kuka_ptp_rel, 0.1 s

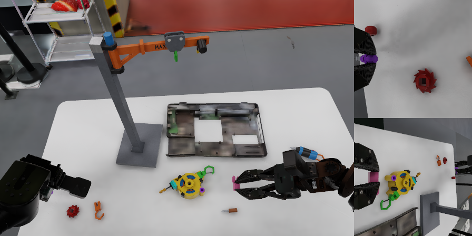R joints -47 -71 74 -103 -43 0 41, 391 -147 115, 10 81 -57, 99 -13 -1, 18. L joints -53 72 -80 -108 -36 34 -75, 402 469 49, 8 38 -92, -98 20 0, 14. Camera 144 -2 845, 56 5 -82, 1 -100 -5

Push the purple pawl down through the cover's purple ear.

R: GRIP(0.0)
L: PTP_REL {A1 1.11, A2 1.27, A3 0.95, A4 -2.90, A5 2.44, A6 2.98, A7 2.93}
L: GRIP(0.0)
